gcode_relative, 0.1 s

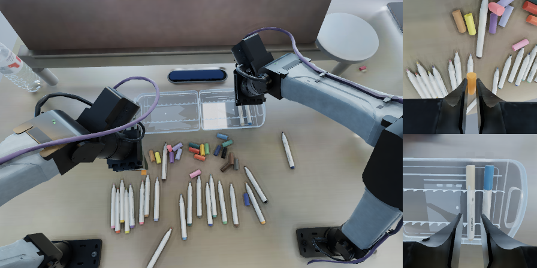R 408 -148 49, 45 4 -89, 3 -100 -3, 24. L 207 141 99, 16 -25 -95, 0 -97 25, 11. Camera 80 4 646, 35 -3 -94, -5 -100 1

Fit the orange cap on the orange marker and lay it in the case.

T1 G91 G1 X-20.0 Y-2.1 Z1.6 A0.8 B-0.9 C0.8 S23.5
T2 G91 G1 X0.0 Y0.0 Z0.0 A0.0 B0.0 C0.0 S0.0
